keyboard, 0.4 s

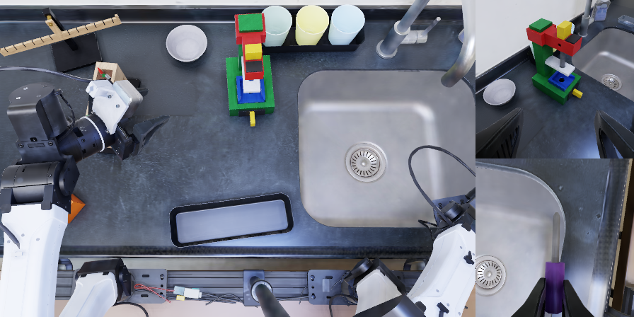R 449 821 66, 43 90 7, 14 1 -99, 14. L -145 624 246, 71 41 57, 62 0 -78, 59. Camera 885, 0 97 24, 100 0 0

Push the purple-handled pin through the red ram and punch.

R> a26 r6 w14 q16 l3 x14
